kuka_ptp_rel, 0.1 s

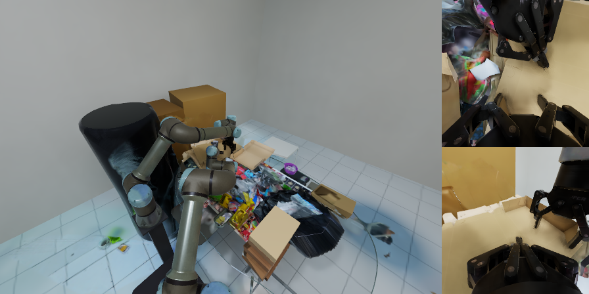R joints 129 -28 59 -172 -92 -178, 676 415 84, 62 47 -62, 60 -80 0, 0. L joints 85 -43 58 -97 -94 1, 757 360 78, -15 -5 -99, 8 99 -6, 85. Camera -87 -413 933, 57 59 -57, 72 -70 0

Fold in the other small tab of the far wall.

R: PTP_REL {A1 0.00, A2 0.05, A3 -0.05, A4 -0.06, A5 0.00, A6 0.00}
R: GRIP(0.0)
L: PTP_REL {A1 0.14, A2 0.59, A3 -1.04, A4 0.63, A5 0.30, A6 4.07}
L: GRIP(84.3)
